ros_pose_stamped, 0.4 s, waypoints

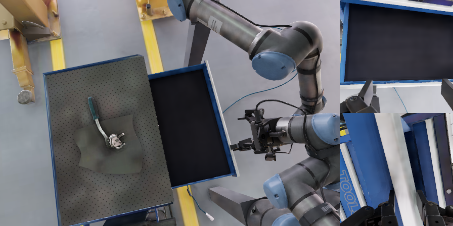R -3 185 -138, 98 0 -19, 19 -21 96, 31. L 36 144 176, 40 -20 -90, 1 -97 22, 88. Camera 314 215 995, -5 -23 -97, -98 21 0
right_pose: {position: {x: -0.0033, y: 0.1850, z: -0.1379}, orientation: {x: 0.602, y: 0.484, z: 0.495, w: 0.399}}
right_gripper: {position: 0.0309}
left_pose: {position: {x: 0.0356, y: 0.1439, z: 0.1756}, orientation: {x: 0.973, y: 0.026, z: 0.201, w: 0.109}}
left_gripper: {position: 0.0876}

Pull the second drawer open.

right_pose: {position: {x: -0.0153, y: 0.1857, z: -0.1378}, orientation: {x: 0.603, y: 0.483, z: 0.496, w: 0.397}}
right_gripper: {position: 0.0287}
left_pose: {position: {x: 0.0355, y: 0.1437, z: 0.1757}, orientation: {x: 0.973, y: 0.025, z: 0.200, w: 0.110}}
